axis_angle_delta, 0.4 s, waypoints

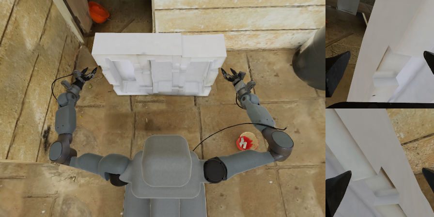R 694 -434 511, 92 34 -17, 25 -88 -40, 89. L 693 524 519, 92 -34 -17, -26 -89 38, 90. Camera -15 10 1568, 36 1 -93, 1 -100 0

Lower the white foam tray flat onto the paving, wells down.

right position: 0.8 -3.6 0.6; rotation: 0.64 0.58 0.50 9.8; gripper: 9.0
left position: 0.8 4.0 0.0; rotation: -0.66 0.62 -0.42 10.0; gripper: 9.0
